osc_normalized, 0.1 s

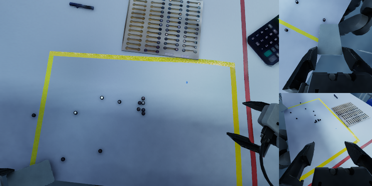R 243 -230 131, 39 68 -62, 86 -51 -1, 79. L 75 320 61, 22 -49 -84, -91 -42 0, 62. Camera 159 2 691, 25 1 -97, 3 -100 -1

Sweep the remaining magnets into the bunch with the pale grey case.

[0.000, 0.000, 0.000, 0.000, 0.000, 0.000, -0.99, -0.008, 0.004, -0.012, -0.039, -0.003, -0.002, 0.47]
